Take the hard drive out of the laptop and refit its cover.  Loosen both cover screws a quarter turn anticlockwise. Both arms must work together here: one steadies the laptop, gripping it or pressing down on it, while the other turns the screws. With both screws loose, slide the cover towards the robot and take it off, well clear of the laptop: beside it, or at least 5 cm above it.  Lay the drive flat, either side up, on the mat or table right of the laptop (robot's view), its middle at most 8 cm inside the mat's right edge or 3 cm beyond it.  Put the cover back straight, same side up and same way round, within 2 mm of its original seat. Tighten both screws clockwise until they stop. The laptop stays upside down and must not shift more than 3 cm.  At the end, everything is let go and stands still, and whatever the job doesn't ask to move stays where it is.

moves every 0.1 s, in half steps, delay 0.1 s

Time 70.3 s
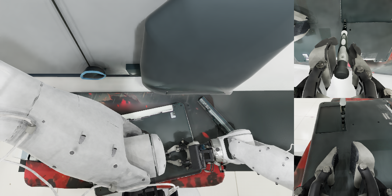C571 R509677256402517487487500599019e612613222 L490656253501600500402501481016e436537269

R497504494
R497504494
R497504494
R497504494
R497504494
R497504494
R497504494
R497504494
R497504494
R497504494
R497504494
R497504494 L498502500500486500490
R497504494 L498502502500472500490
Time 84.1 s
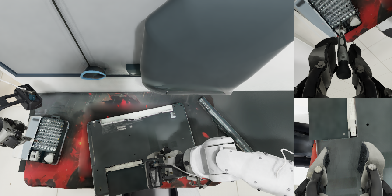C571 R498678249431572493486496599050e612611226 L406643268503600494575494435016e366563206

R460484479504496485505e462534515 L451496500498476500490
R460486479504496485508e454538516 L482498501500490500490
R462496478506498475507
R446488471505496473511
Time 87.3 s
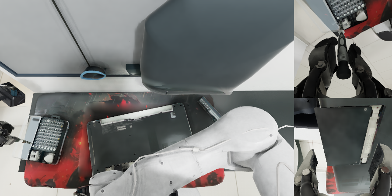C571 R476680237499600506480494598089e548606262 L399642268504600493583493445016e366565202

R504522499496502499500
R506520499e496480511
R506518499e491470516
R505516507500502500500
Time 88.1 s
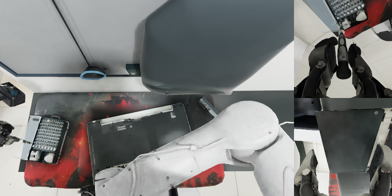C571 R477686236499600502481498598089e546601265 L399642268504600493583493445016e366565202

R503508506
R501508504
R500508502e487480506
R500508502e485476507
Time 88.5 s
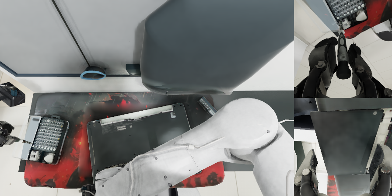C571 R477687237499600503482497598090e545599265 L399642268504600493583493445016e366565202

R503508504
R503506504
R503506504
R503506504
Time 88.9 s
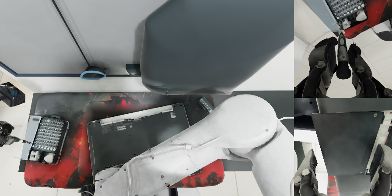C571 R476687237499600503481497598091e543596266 L399642268504600493583493445016e366565202

R503506504
R503506504
R503506504
R503506504
R503506504
R503506504
R503506504
R503506504
R503506504
R502504502
R500500500
R501500496
R503500491
R504500487e490488502
R504500485e488486502
R504502489
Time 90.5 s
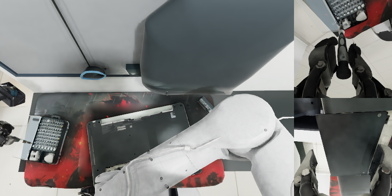C571 R477687235499600503482497598091e542596266 L399642268504600493583493445016e366565202

R502502489
R501500494
R501500496
hold
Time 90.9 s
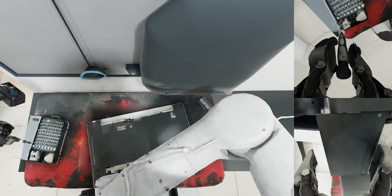C571 R477687234499600503481497598091e541595266 L399642268504600493583493445016e366565202

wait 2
R499500504
R498500511504500501500
R496498511
R496498511506500501500
R494498511506500501500
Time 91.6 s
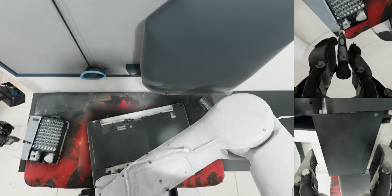C571 R476686235499600505482494598091e541594266 L399642268504600493583493445016e366565202

R496498513
R497500509502500500495
R499502506502500500495e492490501
R499502506502500500493e494490501
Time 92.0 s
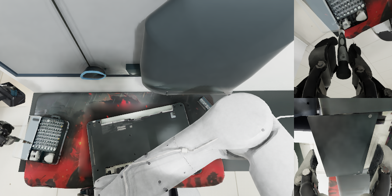C571 R476686236499600507481493598087e540594266 L399642268504600493583493445016e366565202

R499502508502500500495
R499502506500500500493
R499502504500500500495
R499502504500500500479
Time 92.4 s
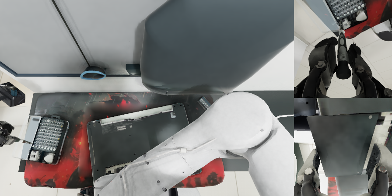C571 R476687236499600507481492598081e540593267 L399642268504600493583493445016e366565202

R498502502500500500480
R502504500500500500485
R502504500500500500485
R502504500500500500485
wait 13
R500502500500500500514
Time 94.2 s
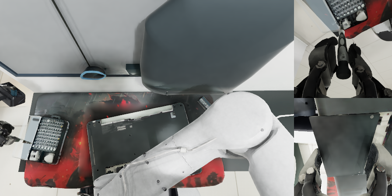C571 R476686237499600508481492598076e540593267 L399642268504600493583493445016e366565202

R500500500500500500507
R501500496494500499512
R501500492487500498506
R501500492492502499505
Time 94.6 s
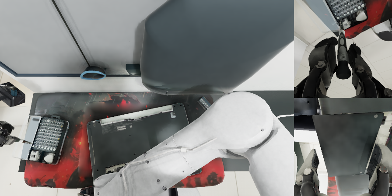C571 R476687235500600504480497598088e540593267 L399642268504600493583493445016e366565202

R501500494
R502500489
R502502489
R504502489
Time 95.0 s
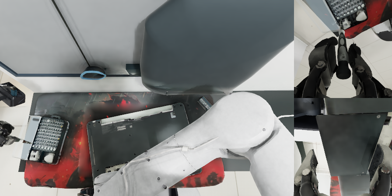C571 R476686234499600503482497598089e541594267 L399642268504600493583493445016e366565202

R504500489
R503500491
hold
hold
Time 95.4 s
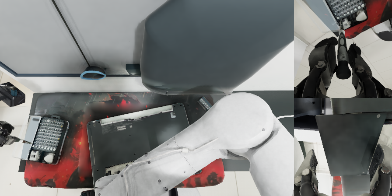C571 R477686233499600502481498598090e541594267 L399642268504600493583493445016e366565202

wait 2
R499498506
R498496513504498501500
R497494517508498501500
R495492517508500501500
R496494513
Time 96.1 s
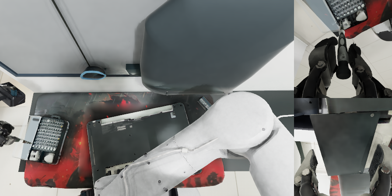C571 R476686235499600506481494598090e540593267 L399642268504600493583493445016e366565202

R497496509504500501500
R499496504
R499500504
R499502506
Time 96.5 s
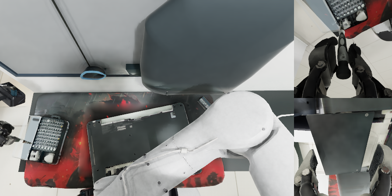C571 R476685235499600508481492598090e540592267 L399642268504600493583493445016e366565202

R499504506
R497504507
R497506509
R497506507
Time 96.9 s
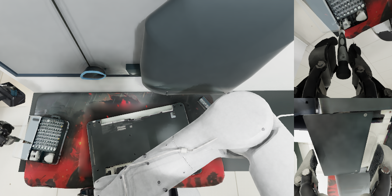C571 R476686236499600508481492598090e540592267 L399642268504600493583493445016e366565202

R499504504
R499502504
R499500504
R499500504
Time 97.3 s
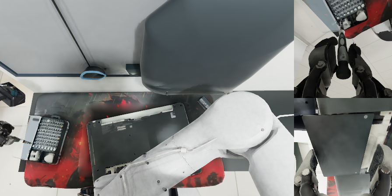C571 R476686237499600508481492598090e540593267 L399642268504600493583493445016e366565202

hold
R498502502
R500504502
hold
R502504498
R500502498500500500494
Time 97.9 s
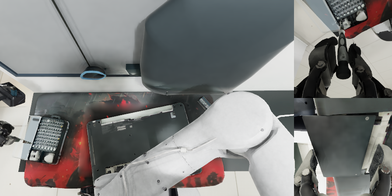C571 R476687237499600508481492598090e540593267 L399642268504600493583493445016e366565202

R500502498500500500494
R500502498500500500492
R501502496498500500494
R501502496498500500475
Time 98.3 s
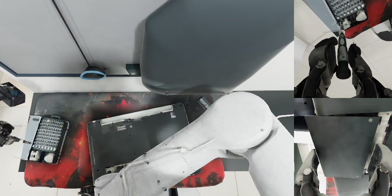C571 R476687237498600509481491598084e540593267 L399642268504600493583493445016e366565202

R501502494498498500476
R503502491498498498480
R503502491498498498480
R503502491498500498480
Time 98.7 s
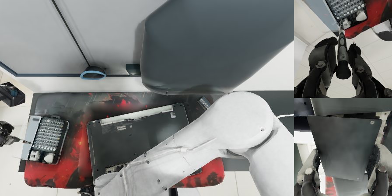C571 R476687238498600509481491598081e540592267 L399642268504600493583493445016e366565202

R503502491
R503502491
R503502491
R503502491
R503502491
R503502491
R503502491
R503502491
R503502491
R503502491
R503502491
R503502491
R503502491
R501490494
R501478496
R502466502
R505462505
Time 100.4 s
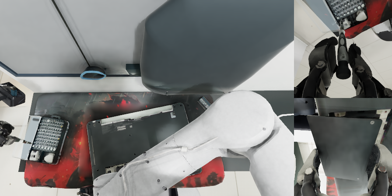C571 R476684238499600508481492598080e542591268 L399642268504600493583493445016e366565202

R525450518494500499490
R546440531487500498490
R557458545492504499490
R560480544496508499490e566454517
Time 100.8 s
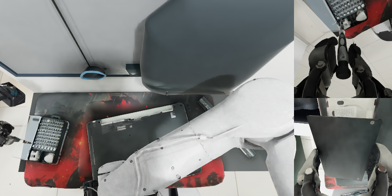C571 R482675242500600503481497598080e549586271 L399642268504600493583493445016e366565202

R561492538496508499490e561458512
R567494537498506498490
R572498530498506498490
R571498524498506498490
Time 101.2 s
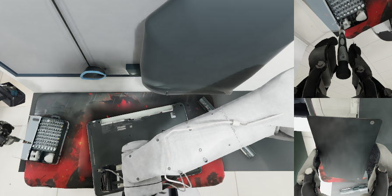C571 R497674250501600500486500599080e563579273 L399642268504600493583493445016e366565202

R543498515
R546498508
R560500508
R577500511
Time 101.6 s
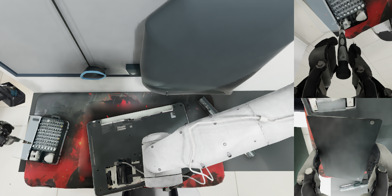C571 R507674253501600499487501599080e574576271 L399642268504600493583493445016e366565202

R548498506
R549498504
R562498505
R576500507
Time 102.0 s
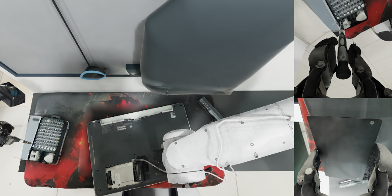C571 R517674254501600499487501599080e584573269 L399642268504600493583493445016e366565202

R549498504e554498474
R549498504e556500470
R559500502
R574500505
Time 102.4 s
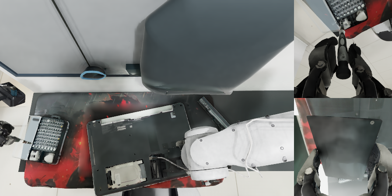C571 R531674256501600499487501599080e597571262 L399642268504600493583493445016e366565202

R549498504
R549498502
R561500502
R575500501e571498431
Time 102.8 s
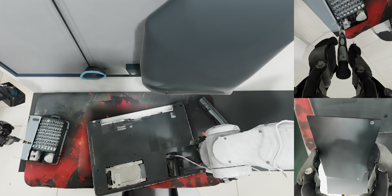C571 R540674257501600499487501599080e606569256 L399642268504600493583493445016e366565202

R549498500e548504449
R548500498
R560500496
R575502497
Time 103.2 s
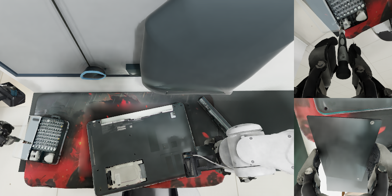C571 R552674257501600499487501599080e617569245 L399642268504600493583493445016e366565202

R546500498
R546500496e533510435
R560500496e538516414
R572502494
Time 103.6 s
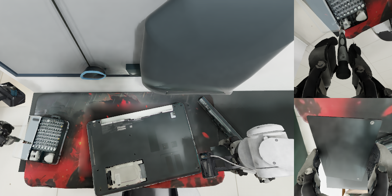C571 R564674257501600499486501599080e624569231 L399642268504600493583493445016e366565202

R544502496
R546502496
R559502492
R573504489
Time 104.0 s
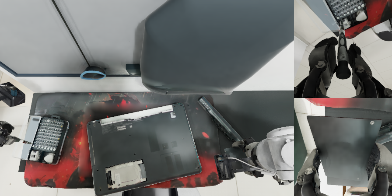C571 R577675255501600499486501599080e630572214 L399642268504600493583493445016e366565202

R546502494
R546504496
R560504494
R574506493
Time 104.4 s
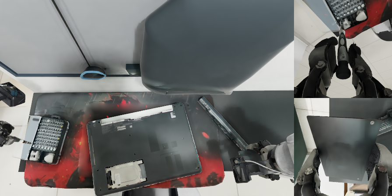C571 R589676253501600499486502599080e631576200 L399642268504600493583493445016e366565202

R546504498e498498464
R544512498500506500490e499488482
R557522490498506500490
R571528488498508500490
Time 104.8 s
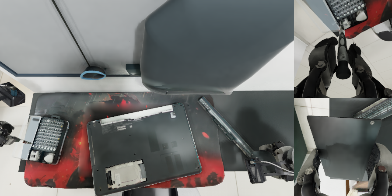C571 R598678253500600499488501599080e630576192 L399642268504600493583493445016e366565202

R563532491500508500490
R552532493500508500490e503482508
R541530491500506500490e505480517
R535526492498502498490
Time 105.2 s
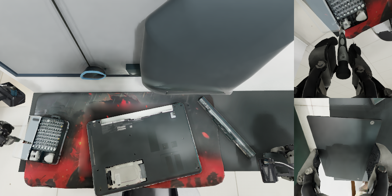C571 R609684251500600500493500600080e630576189 L399642268504600493583493445016e366565202

R523518492
R514514500500502500490
R510516498
R510516498500502498490
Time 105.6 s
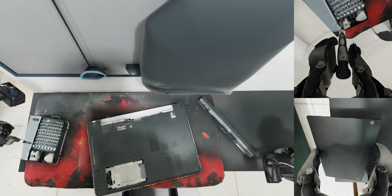C571 R614688251500600499495501600080e630574192 L399642268504600493583493445016e366565202

R508514499
R506510497
R502510498
R500512500e503494518
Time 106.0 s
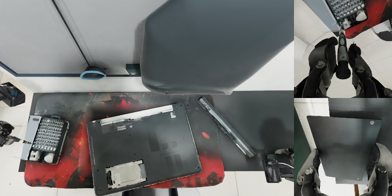C571 R616690250501600499496501600080e630574193 L399642268504600493583493445016e366565202

R498514500e501494520
R498510498
R498504498
R497504496
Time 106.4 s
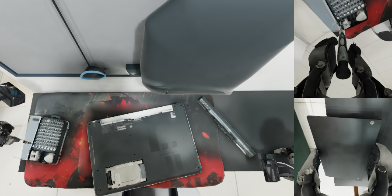C571 R616691251501600500495500600080e631574195 L399642268504600493583493445016e366565202

R499504494
R499504494
R497504494
R497504494
R499504494
R499504494
R497504494
R497504494
R499504494
R499504494
R497504494
R497504494498502502514
R499504494498502502512
R499504494498500500510
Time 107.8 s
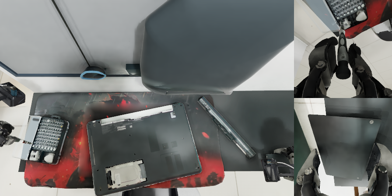C571 R615692250500600499496501600090e631574195 L399642268504600493583493445016e366565202

hold
hold
hold
hold
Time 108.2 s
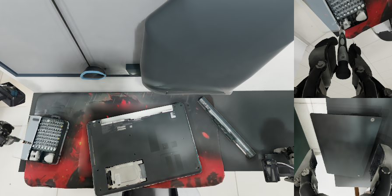C571 R616692250501600499496501600091e630573194 L399642268504600493583493445016e366565202

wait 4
R494472499
R490446500
R462436515504508501500
R438442519504512501500
R422458516502510502500
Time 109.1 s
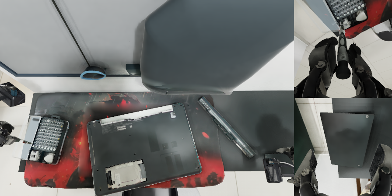C571 R609682250501600498501502600091e630573191 L399642268504600493583493445016e366565202

R424470515502510500500e505492532
R423476513500508500500e505494542
R424484507498510500500
R424488507500512498500
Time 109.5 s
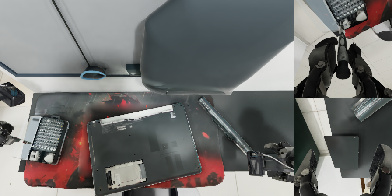C571 R597677252502600498509502600091e631573196 L399642268504600493583493445016e366565202

R422490507500512498500
R419492504500512498500
R421496504498514498500
R421496502498514498500
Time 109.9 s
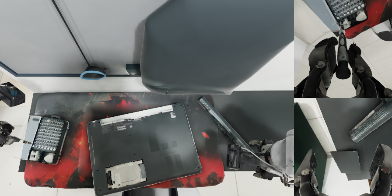C571 R580675254504600498522501598091e630575209 L399642268504600493583493445016e366565202

R452498502498506498500
R449498501498506498500
R438496505499514496500
R422494506499514496500
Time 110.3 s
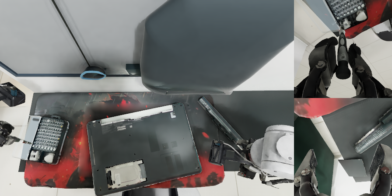C571 R571675254506600496529502596091e628578220 L399642268504600493583493445016e366565202

R450496503500506500500e480522546
R450498505498506500500e477524543
R438498503497514496500
R422496506499516496500
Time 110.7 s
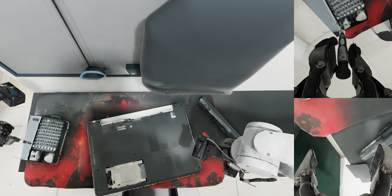C571 R558674255508599494539502592091e622582233 L399642268504600493583493445016e366565202

R452496502500508498500
R452496502498508498500
R439496500497514496500e447502568
R421494502498514498500e433500579
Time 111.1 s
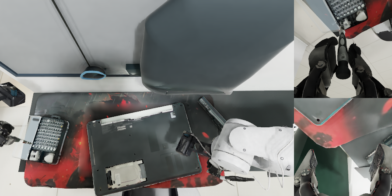C571 R546674255510599492548503588091e613586246 L399642268504600493583493445016e366565202

R425492503499514494500
R425490501497516494500
R422490497495516497500
R424490493495516497500e422498552
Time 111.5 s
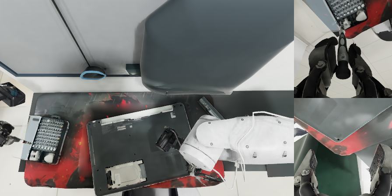C571 R534673255513599489557502582091e600587257 L399642268504600493583493445016e366565202

R423490491495516495500e418492551
R426488497497514492500
R425488491495516495500
R425486487495516495500
